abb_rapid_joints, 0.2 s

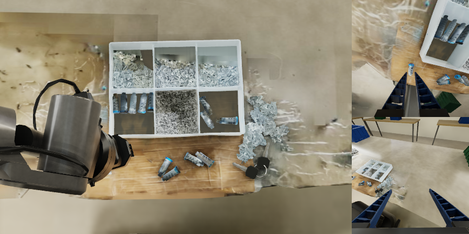R joints 50 -45 -71 -130 63 -66 51, 241 -413 239, 75 31 -59, 39 -92 0, 101. L joints -107 59 -111 -134 -98 -53 154, 230 130 35, 0 0 -100, 32 -95 0, 20. Camera 190 -2 893, 15 0 -99, 2 -100 0
T_ROB_R: MoveAbsJ [50.3,-45.4,-71.5,-130.1,63.5,-65.7,51.3], vmax, fine, tool0;
T_ROB_R: g_MoveTo 101.0;
T_ROB_L: MoveAbsJ [-107.1,59.4,-110.8,-134.4,-97.9,-53.1,154.4], vmax, fine, tool0;
T_ROB_L: g_MoveTo 19.6;

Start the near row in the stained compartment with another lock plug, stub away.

T_ROB_L: MoveAbsJ [-106.8,58.9,-111.3,-134.0,-98.5,-52.7,154.2], vmax, fine, tool0;
T_ROB_L: g_MoveTo 20.4;
